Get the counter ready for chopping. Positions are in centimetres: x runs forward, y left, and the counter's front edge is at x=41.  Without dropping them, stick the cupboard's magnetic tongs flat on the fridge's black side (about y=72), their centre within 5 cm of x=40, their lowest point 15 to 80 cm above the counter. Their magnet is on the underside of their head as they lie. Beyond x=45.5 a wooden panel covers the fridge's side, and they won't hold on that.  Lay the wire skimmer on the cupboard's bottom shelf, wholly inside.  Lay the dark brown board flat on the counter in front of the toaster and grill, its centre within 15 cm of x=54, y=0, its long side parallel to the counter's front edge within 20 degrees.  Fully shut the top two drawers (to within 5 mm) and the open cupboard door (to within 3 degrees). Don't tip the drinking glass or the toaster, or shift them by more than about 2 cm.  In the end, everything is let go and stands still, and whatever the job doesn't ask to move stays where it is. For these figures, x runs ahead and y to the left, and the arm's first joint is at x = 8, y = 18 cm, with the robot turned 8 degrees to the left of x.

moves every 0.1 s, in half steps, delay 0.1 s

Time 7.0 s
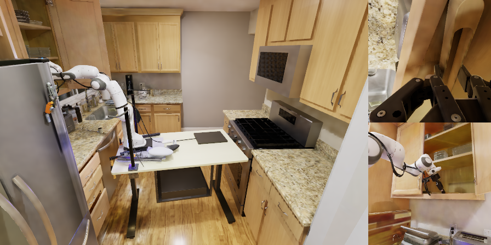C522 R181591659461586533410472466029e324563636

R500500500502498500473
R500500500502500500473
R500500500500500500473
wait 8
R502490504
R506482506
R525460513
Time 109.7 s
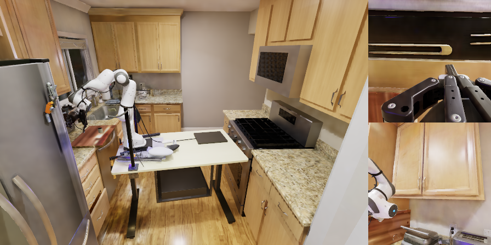C522 R285624540513503401500400497000e369550632

R504600466502508500500
R508634456504510500500
R510652451506510500500
R508660450506510500500
R506660450506510500500
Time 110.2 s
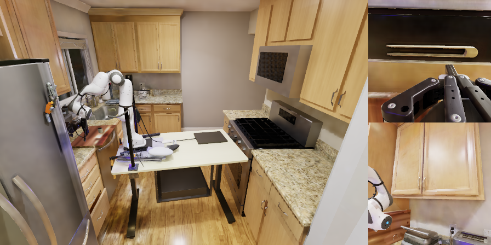C522 R287641533508503400501400497000e356551630

R503658448506510500500
R499656444506510500500
R496636428506508500500
R494618412506506500500
R493586394
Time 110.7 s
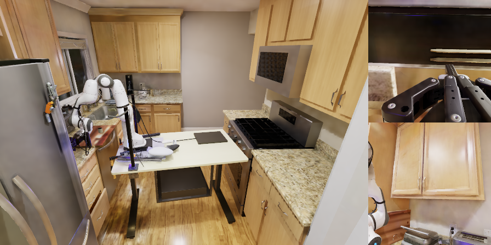C522 R289668524501505400500400495000e334559624

R490560384
R491536390
R491522402
R492514426
R493508448
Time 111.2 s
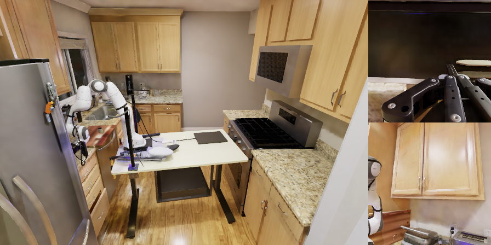C522 R288677504501505400500400495000e321568616

R494506468
R495506480
R497504488
R498504492
R500504494
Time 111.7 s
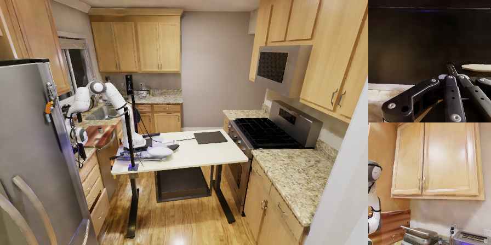C522 R288678501501505400500400495000e320570614

R500502494
R502502494
R502502496
R502500496
hold
hold
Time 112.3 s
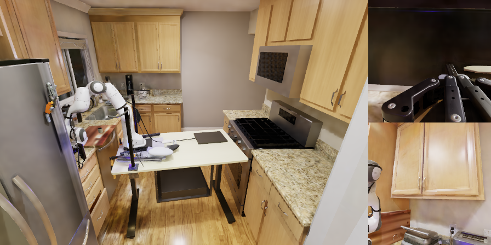C522 R288678500501507400500400493000e320570614

R498498502
R498498504
R498498504
R498496504
R498496504
R498496504
R500496504
R500496502
R502496502
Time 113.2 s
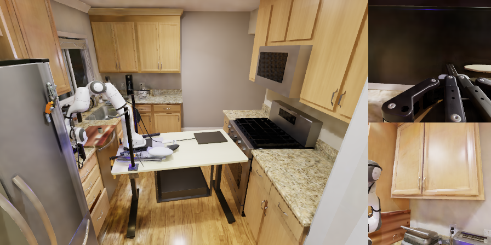C522 R287678500500507400500400493000e320570614

R504498502
R504498502
R504500502
R504500502
R504500502
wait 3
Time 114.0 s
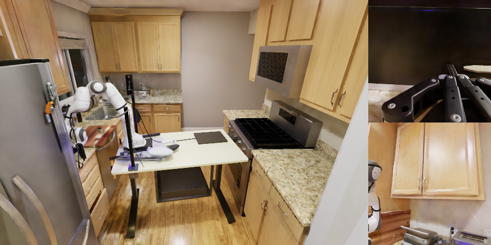C522 R288678500501507400500400493000e320569614

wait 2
R500492498
R500484496
R500478496
R500476496
R500476498
R498476498
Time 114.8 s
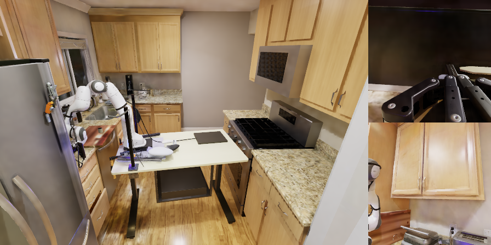C522 R288675499501507400501400493000e322568614

R498476498
R498474498
R498474498
R498474498
R498480498
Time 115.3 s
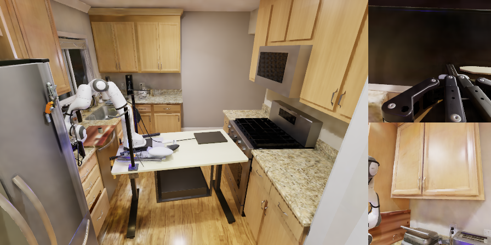C522 R288672499501507400501400493000e324566615

R498488498
R498492498
R498496498
R498496498
R498496496
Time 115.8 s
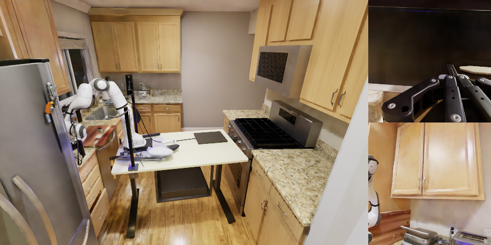C522 R288670499501507400501400493000e326565615

R498496496
R498498498
hold
hold
hold
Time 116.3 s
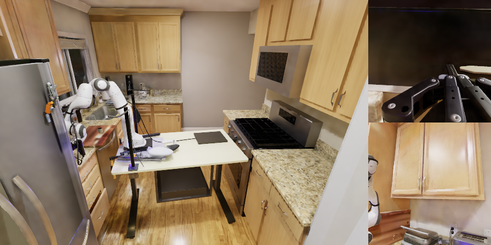C522 R288670499501507400500400493000e326565616

hold
R499508520
R498518542
R501516570500500500521
R508512590498498500521
R517500597496496502540
R522492591496496504533
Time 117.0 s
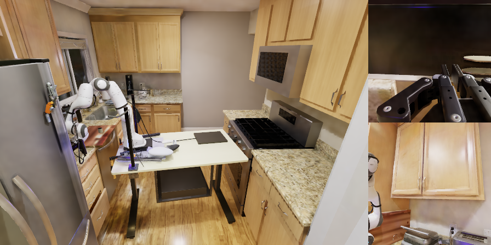C522 R286672507498508400498400492018e327564618

R526486579496494504523
R527486553498494504513
R524486545498492504528
R524486539496492504525
R520488537496492502522
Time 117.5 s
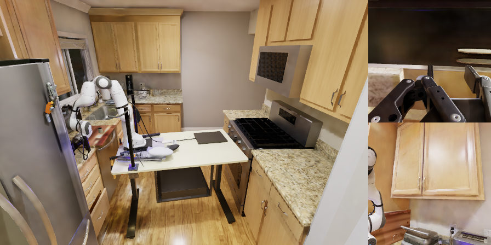C522 R288672519497508400499400492059e331560622

R518490535496494502512
R518490533496494502500
R517490529496492502500
R517490529496492502500
R515490527496492500500
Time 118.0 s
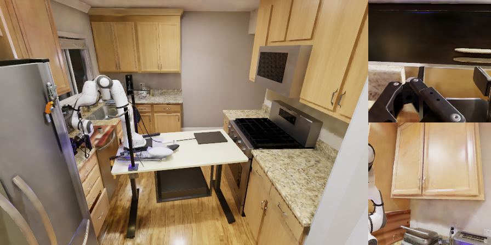C522 R288671523497508400499400492071e333559624

R515490523496494500500
R515490517496494500500
R515490511496494500500
R514492509496492500500
R512492507496492500500
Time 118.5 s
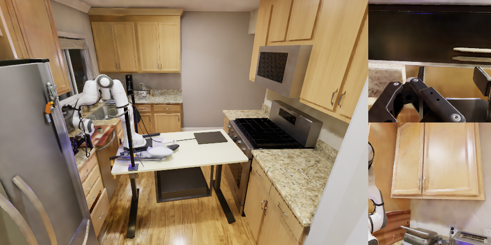C522 R289670526498508400500400492071e334558624

R508494508496494500500
R504496504
hold
hold
hold
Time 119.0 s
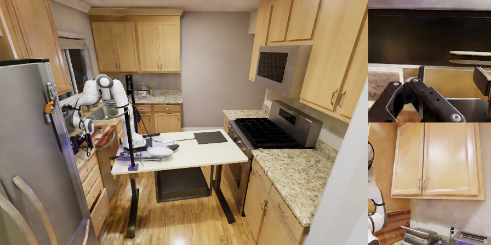C522 R290670527500506400500400494071e334558625

hold
hold
hold
hold
hold
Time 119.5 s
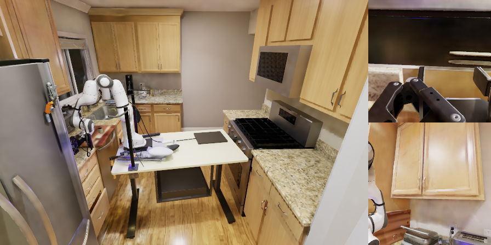C522 R290670527501506400500400494071e334558625

hold
hold
hold
hold
hold
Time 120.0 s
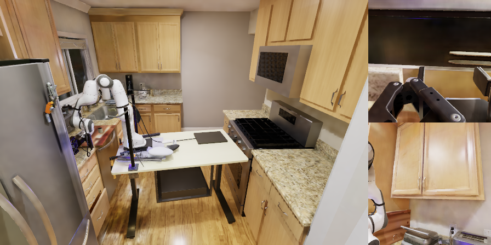C522 R290670527501506400500400494071e334558625

hold
hold
hold
hold
hold
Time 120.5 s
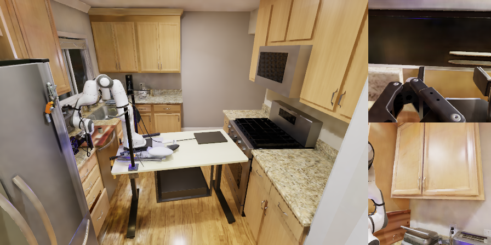C522 R290670527501506400500400494071e334558625

done
